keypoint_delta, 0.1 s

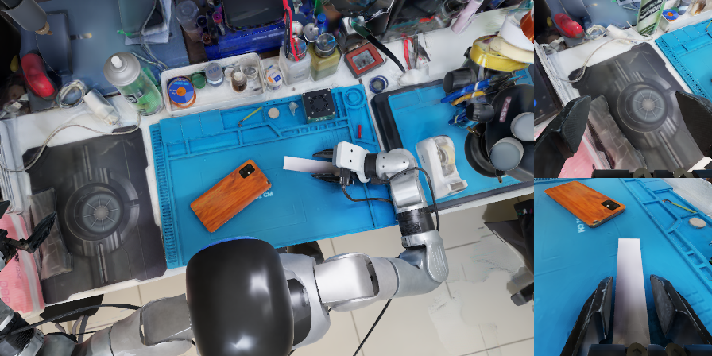R 99 840 195, -88 47 12, 13 0 99, 37. L -415 700 82, 24 60 76, 96 -5 -26, 82. Camera 850, -1 98 20, 100 1 0

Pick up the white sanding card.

R500500500505500536495500464 L500500500
